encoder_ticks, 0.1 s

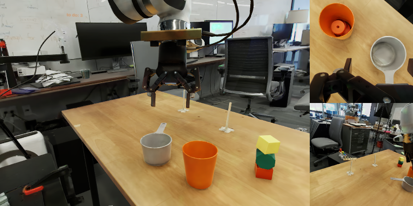R joints -12 15 22 -121 -19 113 -21, 481 38 147, -29 -26 -92, -68 73 1, 88. Camera 194 -352 313, 50 81 -30, 84 -54 -5
1917,2221,2302,677,1834,3338,1806,88

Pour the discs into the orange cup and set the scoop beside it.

1895,2174,2303,626,1847,3383,1767,88
